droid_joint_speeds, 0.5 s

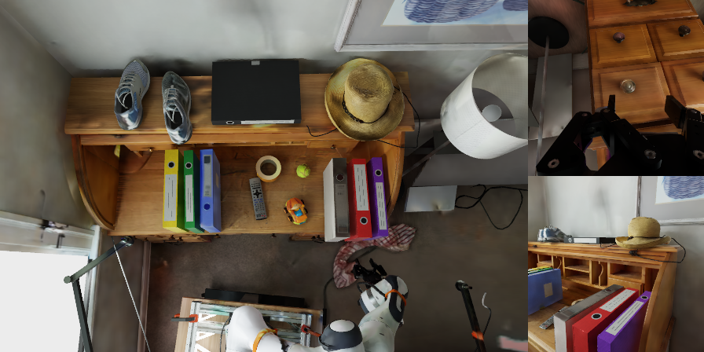R joints -91 52 24 -110 58 146 -132, 330 -490 132, 70 17 -69, -10 98 14, 65. Camera 261 -41 1794, 24 3 -97, 10 -99 0

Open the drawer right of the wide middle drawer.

[0.03, 0.00, 0.00, 0.01, -0.02, 0.01, 0.03, 0.27]
